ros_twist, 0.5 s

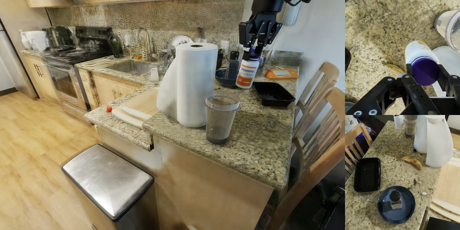R 542 68 254, 7 3 -100, 23 97 4, 40. Camera 261 574 377, 69 -49 -53, -59 -80 -2

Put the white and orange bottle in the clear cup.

twist: {linear: {x: -0.018, y: 0.182, z: 0.102}, angular: {x: -0.02, y: 0.10, z: 0.00}}
gripper: {position: 0.000}
